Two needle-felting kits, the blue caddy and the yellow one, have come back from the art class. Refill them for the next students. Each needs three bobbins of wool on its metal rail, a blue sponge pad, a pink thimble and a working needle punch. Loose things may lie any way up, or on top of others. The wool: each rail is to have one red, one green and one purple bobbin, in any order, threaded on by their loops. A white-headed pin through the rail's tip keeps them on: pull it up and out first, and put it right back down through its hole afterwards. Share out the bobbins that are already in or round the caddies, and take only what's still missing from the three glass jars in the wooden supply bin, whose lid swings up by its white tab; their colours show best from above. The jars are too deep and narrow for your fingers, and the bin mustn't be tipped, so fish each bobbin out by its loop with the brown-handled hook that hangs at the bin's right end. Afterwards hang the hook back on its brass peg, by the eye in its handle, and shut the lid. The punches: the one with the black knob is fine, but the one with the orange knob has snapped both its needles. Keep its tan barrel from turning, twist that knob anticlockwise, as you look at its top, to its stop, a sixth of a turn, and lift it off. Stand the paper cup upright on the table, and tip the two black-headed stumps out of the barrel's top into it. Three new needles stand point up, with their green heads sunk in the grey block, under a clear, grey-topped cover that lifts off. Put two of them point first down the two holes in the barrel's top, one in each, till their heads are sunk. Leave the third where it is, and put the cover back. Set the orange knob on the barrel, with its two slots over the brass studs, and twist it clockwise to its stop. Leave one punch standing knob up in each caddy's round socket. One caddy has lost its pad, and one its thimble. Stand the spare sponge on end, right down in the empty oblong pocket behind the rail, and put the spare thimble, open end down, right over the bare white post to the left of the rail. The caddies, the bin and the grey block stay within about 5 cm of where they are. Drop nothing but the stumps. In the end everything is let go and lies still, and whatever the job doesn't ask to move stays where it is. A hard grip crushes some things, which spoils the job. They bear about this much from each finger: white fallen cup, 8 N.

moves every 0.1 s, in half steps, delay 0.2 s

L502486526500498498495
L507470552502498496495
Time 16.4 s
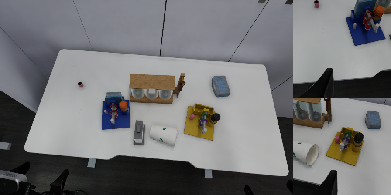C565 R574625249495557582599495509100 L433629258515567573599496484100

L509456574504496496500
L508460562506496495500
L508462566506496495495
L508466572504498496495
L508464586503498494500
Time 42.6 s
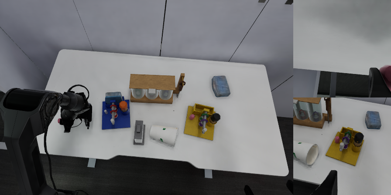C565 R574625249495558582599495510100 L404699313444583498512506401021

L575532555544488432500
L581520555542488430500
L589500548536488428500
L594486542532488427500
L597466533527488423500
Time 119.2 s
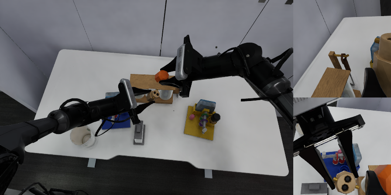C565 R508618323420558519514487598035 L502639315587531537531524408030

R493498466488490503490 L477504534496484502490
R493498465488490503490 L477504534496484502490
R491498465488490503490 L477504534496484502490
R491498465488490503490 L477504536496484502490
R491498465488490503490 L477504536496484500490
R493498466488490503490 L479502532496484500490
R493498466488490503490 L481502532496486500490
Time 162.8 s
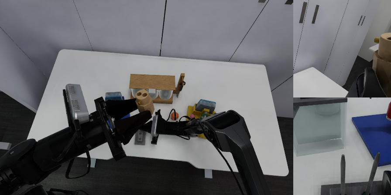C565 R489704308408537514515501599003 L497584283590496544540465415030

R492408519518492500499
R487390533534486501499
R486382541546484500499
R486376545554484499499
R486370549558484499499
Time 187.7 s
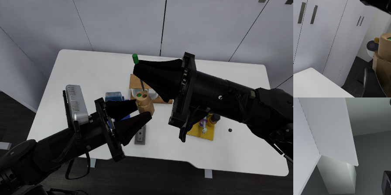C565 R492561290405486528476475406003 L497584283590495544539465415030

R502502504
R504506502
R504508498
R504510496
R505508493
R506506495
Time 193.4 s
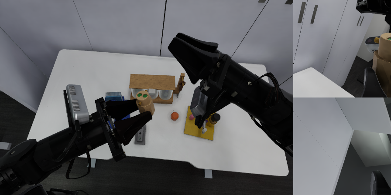C565 R508558305419474552467446422025 L498584283590496544539465415030

R481566628427522533500
R470590607428518527500
R462606590430514522500
R454616568433512518505
R451622557435512516505
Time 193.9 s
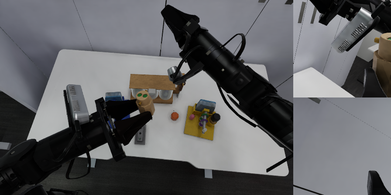C565 R506569330435489575473411463030 L498584283590496544539465415030

R449626541435512514500
R449630533435512512500
R447630519437512510500
R447630509439512510500
R445632495438510508506
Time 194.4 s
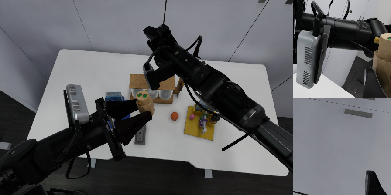C565 R496595340442518579480402508035 L498584283590496544539465415030

R445630487440510505506
R446630475440510503505
R447628467442510501500
R448626455442510499500
R449624448444510499500
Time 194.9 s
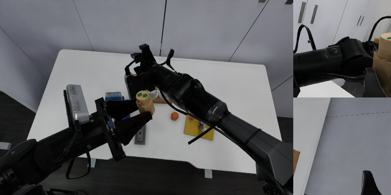C565 R486622338446548570486414549041 L498584283590496544539465415030

R452620438444508497500
R454618432444508497500
R457614424443508495505
R456612418443508493505
R460608409445508491505
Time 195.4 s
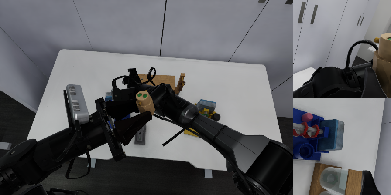C565 R477647326452572549489439579043 L498584283590496544539465415030

R461604403445508491500
R465598397445506489500
R468594392445506487500
R472588386444506485500 L500502500513500509490
R475584382446506485500 L500502500526498516490
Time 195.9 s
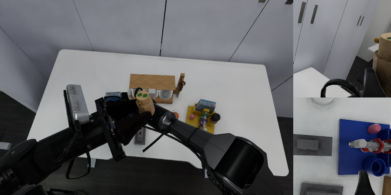C565 R470669307459589521491473596049 L498584283590496544539465415030

R484556417463504489500 L500500500534498521490
R492528455479500494500 L500498502538498523490
R497506484494500497500 L500496502538498523490
R498498496 L500496502540500522490
L498496502528500516490
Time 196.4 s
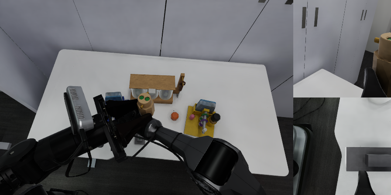C565 R467681291465594498494500600049 L498585283590498543542484411030

L498496500515500509490
L500496500506500501490
L500494500
L500494500
L500494500
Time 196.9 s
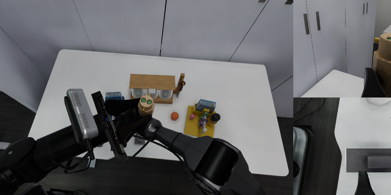C565 R466681291465594498495500600049 L498585283590500543543501410030

R502504498 L500496500
L500496500
L500496500
hold
hold
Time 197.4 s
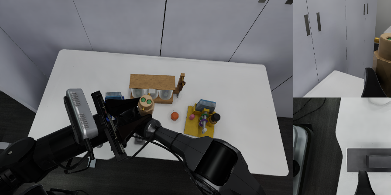C565 R466681290466594497494500600049 L498585283590500543543501410030

hold
hold
hold
R494518501
R490532501
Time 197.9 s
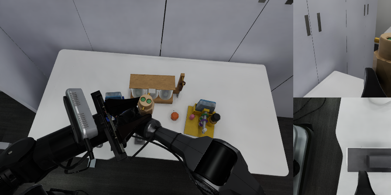C565 R466681290466594497494501600049 L498585283590500543543501410030

R488532501
R486526503500502502500
R485520507
R483516508503504506500
R485514507501504506500
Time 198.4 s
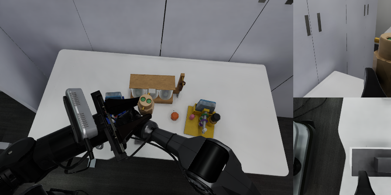C565 R466687289468595496493502600049 L498585283590499543543501410030

R484510505
R484508505
R486510505
R484510505
R486506503
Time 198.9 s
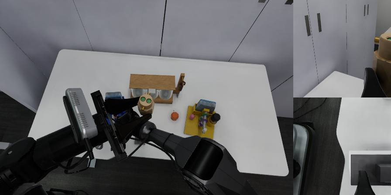C565 R465691290468595496494503600049 L498585283590499543543501410030

R488500503
R490496505
R490494505
R490494505
R490494505
R490494505
R490496505
R492496505
R496498502
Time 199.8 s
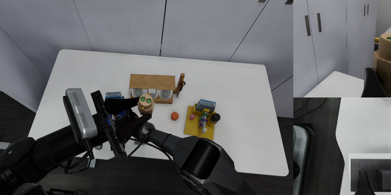C565 R464692290467594496495502600049 L498585283590499543543501410030

hold
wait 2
R498500500500500500494
R500500500500500500494
R500500500500500500488
R500500500500500500488
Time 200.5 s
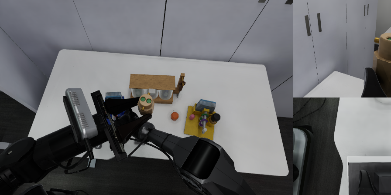C565 R463692290466594497495502600045 L498585283590499543543501410030

R500500500500500500488
R500500500500500500488
R500500500500500500488
R500500500500500500494
R500500500500500500494
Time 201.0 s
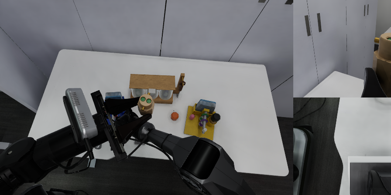C565 R463692290466594497495502600030 L498585283590499543543501410030

R500500500500500500494
R500500500500500500504
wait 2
R500472500
R502446500
R519418508500502500500
R536394517502504500500
R561390527502508500500
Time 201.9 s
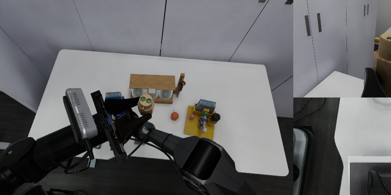C565 R463689290466594496495502600030 L498585283590499543543501410030

R583398535502512498500
R594422540500512498500
R594444538500512498500
R585458532500510498500
R581484529500510498500
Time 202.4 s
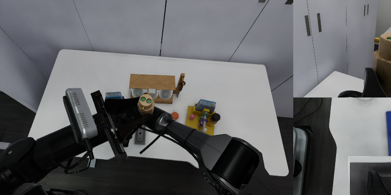C565 R474670295465594499502501600030 L498585283590499543543501410030

R579504529500510498500
R558510521500506500500
R532528515
R511538509
R501532506
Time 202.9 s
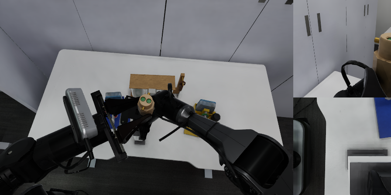C565 R489670300467594500508503600030 L498585283590499543543501410030

R502538504
R504538504
R504536504
R504532502
R504522502
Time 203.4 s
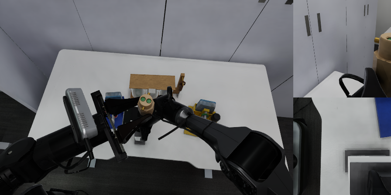C565 R489677301466594501508502600030 L498585283590499543543501410030

R504516502
R504516504
R504518504
R504518502
R504518502
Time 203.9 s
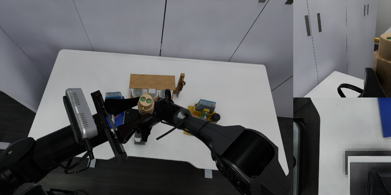C565 R489682301466594501508501600030 L498585283590499543543501410030

R504512502
R506506501
R506502501
R506502501
R504500502
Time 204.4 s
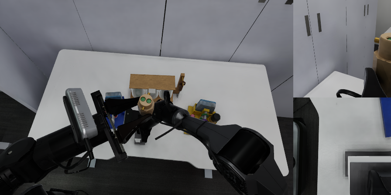C565 R489684301466594501508502600030 L498585283590499543543501410030

R504500502
R506500501
R506500501
R504500502
R504500502
R504500502
R506500501
R506500501
R504500502
R504500502
R504500502
R504500502
R504500502
R504500502
R504500502
R502498502
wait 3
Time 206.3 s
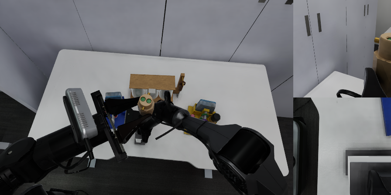C565 R490685301466594501508502600030 L498585283590499543543501410030

R497498506
R493498511
R493498511
R495498509
R498498504
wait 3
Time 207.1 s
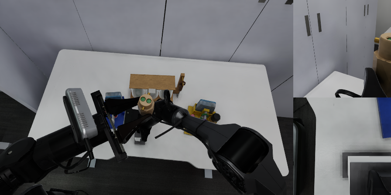C565 R489685302465594502508501600030 L498585283590499543543501410030

hold
hold
hold
hold
hold
hold
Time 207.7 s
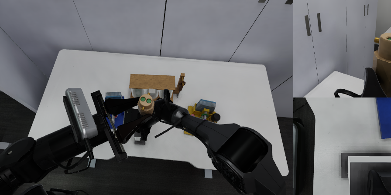C565 R489684303465594502508501600030 L498585283590499543543501410030

hold
R500504498
R502508498498500498500
R502510496
R504512496
R504512496498500498500
R504512496
R503514494
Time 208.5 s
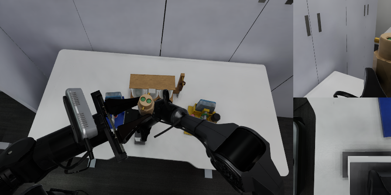C565 R489686302466594501508502600030 L498585283590499543543501410030

R504516496
R504520496
R502522496502500502500
R502522496
R500516496
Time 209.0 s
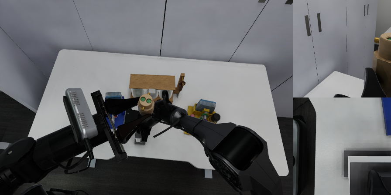C565 R489688302467594500508503600030 L498585283590499543543501410030

R500510498
R500506498
R500504498
R500504498
R500504498
R500504498
R500504498
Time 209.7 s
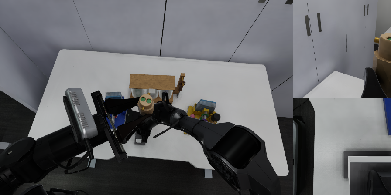C565 R490690302466594501508502600030 L498585283590499543543501410030

R502504498
R502504498
R502504498
R502504498
R502504498
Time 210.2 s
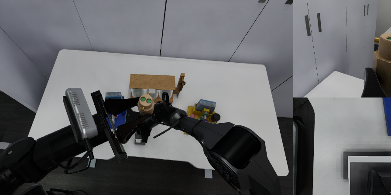C565 R489690302466594501508502600030 L498585283590499543543501410030

R502504498
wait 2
R502502498500500500523
R502502498500500500523
R500500498500500500514
hold
R498496502
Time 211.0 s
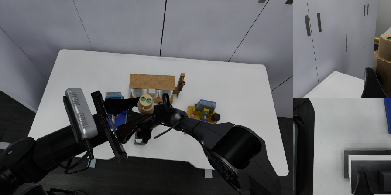C565 R490691301466594502508501600051 L498585283590499543543501410030

R498496502
R498496500
R496496500
R498496500
R504472500
R512448499
R519430508498514502500
R526424518498530504500
R529442530499552508500
